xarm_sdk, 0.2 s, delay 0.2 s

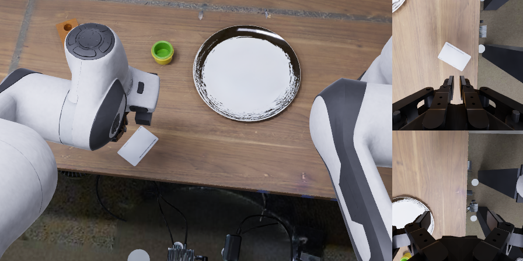R 332 -240 310, 0 1 -100, -100 0 0, 85. L 363 188 161, 0 1 -100, -100 3 0, 11. Camera 13 0 1109, 35 3 -94, 10 -100 0
right.set_servo_cartesian([332.2, -239.9, 309.7, -179.7, 0.3, -90.1])
right.set_gripper_position(849)
left.set_servo_cartesian([363.4, 188.1, 160.9, -179.9, 0.5, -91.6])
left.set_gripper_position(107)

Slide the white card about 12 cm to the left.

left.set_servo_cartesian([373.7, 166.1, 52.5, -180.4, 0.0, -90.7])
left.set_gripper_position(4)
